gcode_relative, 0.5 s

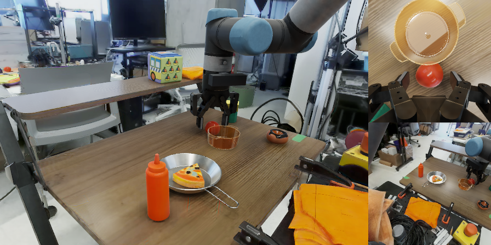R 632 -160 33, 0 0 -100, 51 86 0, 66. Camera 245 400 302, 62 -70 -37, -74 -67 4

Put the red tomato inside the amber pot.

G91 G1 X-0.2 Y0.7 Z0.7 A-0.1 B-0.2 C0.1 S14.5
